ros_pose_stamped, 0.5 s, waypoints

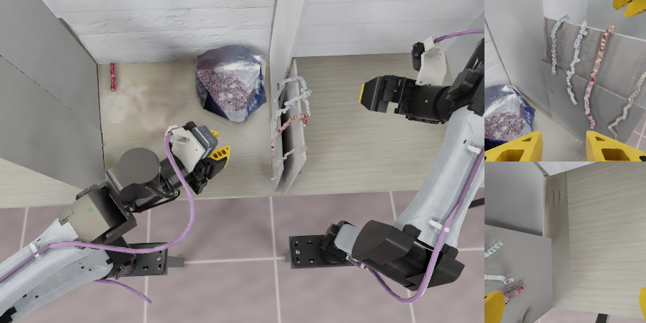R 274 -329 291, 52 31 -79, -1 -93 -37, 93. L 194 1 289, 58 -77 -27, -80 -60 -1, 25. Camera -28 -31 878, 30 -2 -95, -5 -100 0
right_pose: {position: {x: 0.2739, y: -0.3290, z: 0.2906}, orientation: {x: -0.945, y: 0.057, z: -0.265, w: 0.180}}
right_gripper: {position: 0.0930}
left_pose: {position: {x: 0.1940, y: 0.0010, z: 0.2892}, orientation: {x: 0.713, y: -0.358, z: 0.541, w: 0.265}}
left_gripper: {position: 0.0254}

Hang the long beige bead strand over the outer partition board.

finished: true
